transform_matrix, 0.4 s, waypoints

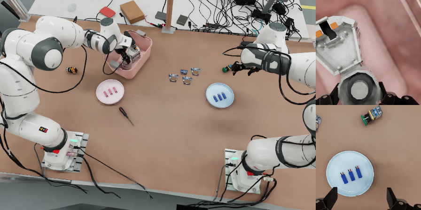R 466 -459 219, 0 0 -100, 7 -100 0, 85. L 602 259 79, 11 -13 -99, -78 -62 -1, 66. Camera -184 -28 1122, 41 3 -91, 10 -99 2
right matrix: 0.998 0.070 -0.001 0.466 0.070 -0.998 -0.001 -0.459 -0.001 0.001 -1.000 0.219; gripper: 0.085
left matrix: 0.612 -0.783 0.112 0.602 -0.772 -0.622 -0.128 0.259 0.170 -0.008 -0.985 0.079; gripper: 0.066

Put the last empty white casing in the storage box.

right matrix: 0.998 0.071 -0.001 0.466 0.071 -0.998 -0.001 -0.459 -0.001 0.001 -1.000 0.219
left matrix: 0.612 -0.783 0.110 0.603 -0.771 -0.622 -0.135 0.258 0.174 -0.002 -0.985 0.079; gripper: 0.082
